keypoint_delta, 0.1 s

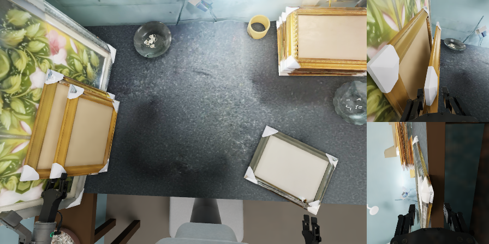R 403 869 -271, 10 15 98, -2 99 -15, 50. L -493 647 -92, 3 27 96, 97 -25 4, 33. Camera 880, -11 99 13, 99 11 0

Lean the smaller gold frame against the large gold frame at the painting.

R500500500 L502503470504502499496505498
